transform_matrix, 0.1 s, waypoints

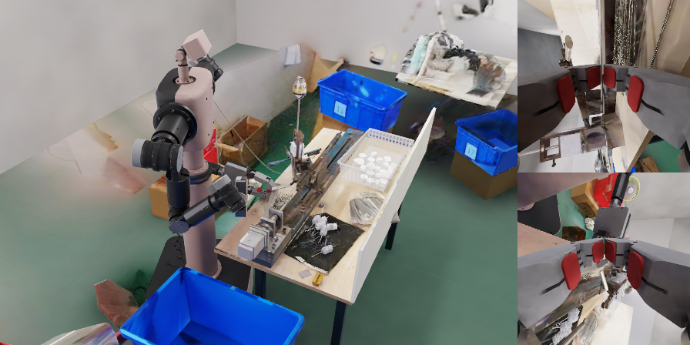R 230 -52 175, -8 88 -47, -1 47 88, 9. L 361 98 62, 96 -25 -15, -12 13 -98, 7. Camera 457 -1623 1346, -8 82 -56, 99 10 0
right matrix: -0.997 -0.011 -0.077 0.230 -0.073 0.472 0.878 -0.052 0.027 0.881 -0.472 0.175; gripper: 0.009
left matrix: -0.270 -0.119 0.955 0.361 -0.958 0.130 -0.255 0.098 -0.094 -0.984 -0.150 0.062; gripper: 0.007

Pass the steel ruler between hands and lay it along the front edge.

right matrix: -0.997 -0.001 -0.072 0.223 -0.065 0.427 0.902 -0.049 0.030 0.904 -0.426 0.174
left matrix: -0.270 -0.119 0.955 0.361 -0.958 0.132 -0.255 0.098 -0.096 -0.984 -0.149 0.062; gripper: 0.005
